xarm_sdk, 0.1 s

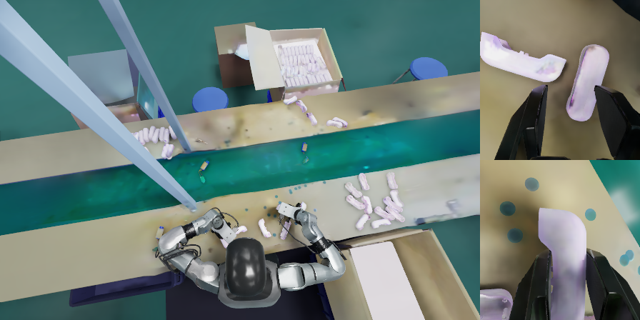R 270 -193 70, 44 38 -81, 86 -45 25, 23. L 162 95 66, -32 -23 -92, -67 74 5, 38. Camera 76 15 1117, 40 0 -92, -4 -100 -2
right.set_servo_cartesian([269.8, -193.2, 69.7, 162.7, -31.6, 71.7])
right.set_gripper_position(236)
left.set_servo_cartesian([161.7, 94.9, 66.4, 176.6, -23.1, -136.3])
left.set_gripper_position(399)

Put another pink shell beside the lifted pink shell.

right.set_servo_cartesian([263.6, -156.3, 71.1, 156.2, -32.3, 78.7])
right.set_gripper_position(123)
left.set_servo_cartesian([181.0, 83.7, 73.6, 174.0, -23.3, -126.8])
left.set_gripper_position(447)
